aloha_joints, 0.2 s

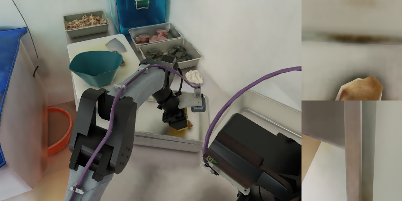R joints 50 67 70 -87 25 -3, 168 -139 214, 37 -21 -90, 70 -58 42, 10. L joints -23 144 127 -62 32 68, 452 -56 57, -6 -56 -83, -100 8 1, 30. Camera 20 52 595, 70 1 -71, 1 -100 0
[-0.405, 2.511, 2.225, -1.086, 0.567, 1.191, 0.32, 0.867, 1.169, 1.213, -1.523, 0.431, -0.048, 0.10]

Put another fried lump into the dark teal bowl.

[-0.373, 2.448, 2.207, -1.120, 0.573, 1.179, 0.27, 0.867, 1.169, 1.213, -1.523, 0.431, -0.048, 0.00]
